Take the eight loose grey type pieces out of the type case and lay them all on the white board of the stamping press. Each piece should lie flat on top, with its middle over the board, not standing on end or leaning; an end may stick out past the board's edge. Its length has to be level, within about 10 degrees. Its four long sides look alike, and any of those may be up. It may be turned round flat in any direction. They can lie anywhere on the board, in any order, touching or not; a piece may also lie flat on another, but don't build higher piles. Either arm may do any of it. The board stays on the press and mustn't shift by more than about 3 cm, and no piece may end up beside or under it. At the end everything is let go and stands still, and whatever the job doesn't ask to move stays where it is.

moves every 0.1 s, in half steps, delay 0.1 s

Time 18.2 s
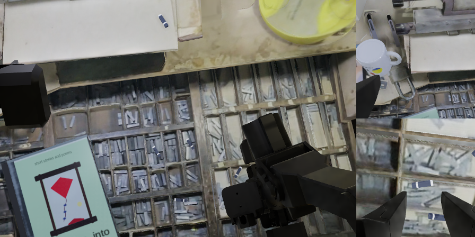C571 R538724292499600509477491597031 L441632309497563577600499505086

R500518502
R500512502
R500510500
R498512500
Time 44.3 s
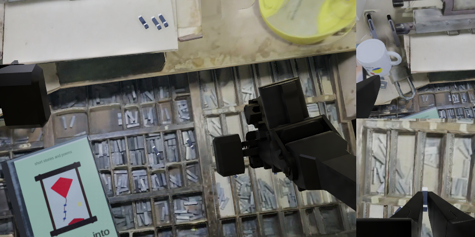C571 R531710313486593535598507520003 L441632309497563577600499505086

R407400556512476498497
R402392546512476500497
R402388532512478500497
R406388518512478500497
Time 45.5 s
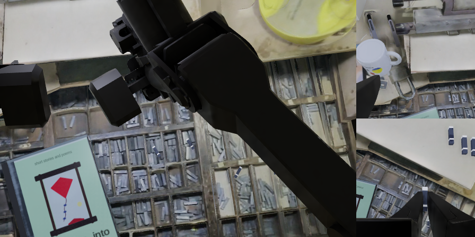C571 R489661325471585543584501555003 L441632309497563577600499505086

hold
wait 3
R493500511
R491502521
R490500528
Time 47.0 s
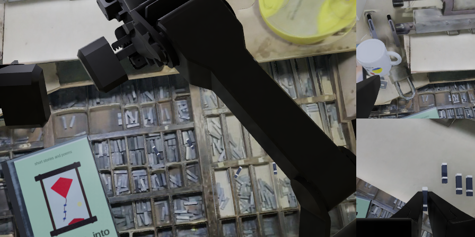C571 R485662337471586543584500554003 L441632309497563577600499505086

R490502528
R490502526
R493500521
R494506517
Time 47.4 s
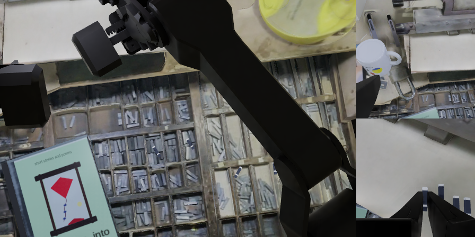C571 R483663342471586543584501554003 L441632309497563577600499505086

R496512513
R499512508
R501506504
hold
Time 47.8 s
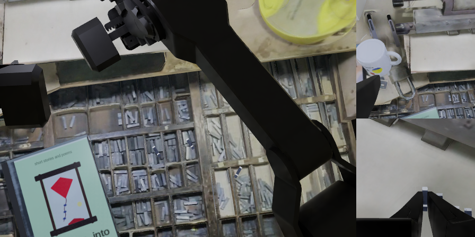C571 R482665344472586543584501554003 L441632309497563577600499505086

hold
R500502498500500500514
R500502500500500500506
R500502500500500500505
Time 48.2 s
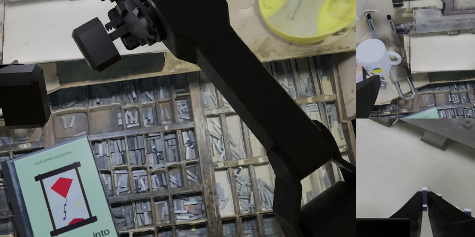C571 R482665345471586543584501554009 L441632309497563577600499505086

R500498502502500500495
hold
hold
hold
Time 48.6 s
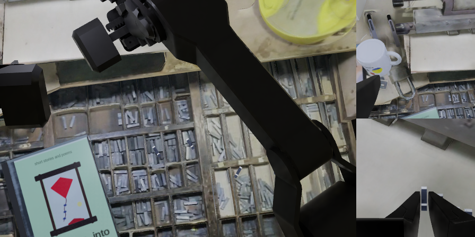C571 R482665345471586543584500555008 L441632309497563577600499505086

hold
R502490498
R501480494
R504480485503500504500
R507488479507500505500
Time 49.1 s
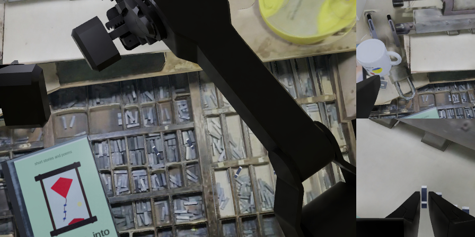C571 R482663344471585543584500555008 L441632309497563577600499505086

R508492475509500505500
R508492475509500505500
R509492477507500505500
R509492479509500507500
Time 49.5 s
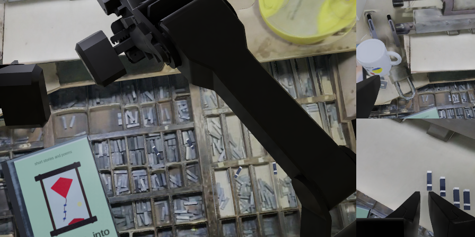C571 R484661339468582548583500556008 L441632309497563577600499505086

R509494477509500507500
R508492475509500505500
R509492477507500505500
R507492479507502505500
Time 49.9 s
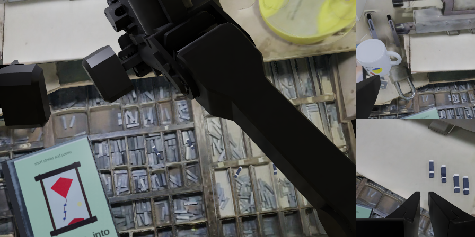C571 R486659334465578552583501556008 L441632309497563577600499505086

R504496487505502503500
R506494485505500503500
R507486481507500505500
R509482479509500505500
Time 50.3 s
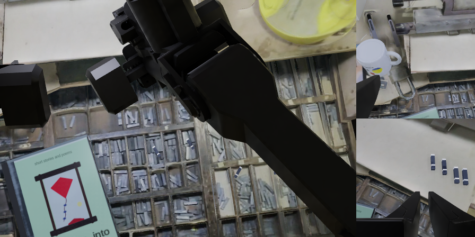C571 R487657330463574556583501555008 L441632309497563577600499505086

R509482479509500505500
R509482477509500505500
R509484477507500505500
R507486481507500505500
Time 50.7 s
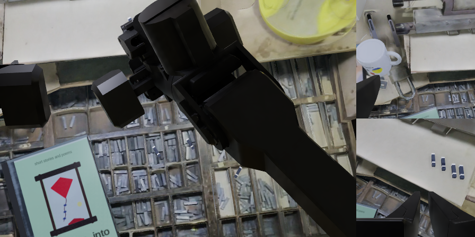C571 R488654326460570560583500556008 L441632309497563577600499505086

R505492491
hold
hold
hold
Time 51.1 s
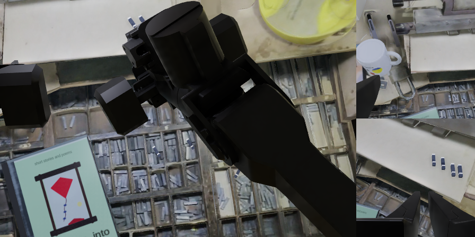C571 R489652324459567561583501556008 L441632309497563577600499505086

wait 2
R496520501495502497500
R488572502484502490500
R480634499471502480500
R480686487460502471500
R488714469455502466500
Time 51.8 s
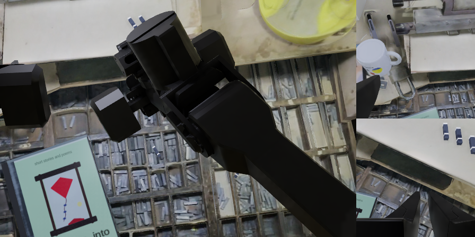C571 R487670323467579552584500554008 L441632309497563577600499505086

R499714454456502464500
R513694448461502465500
R519652449470502472500
R515594465481502482500
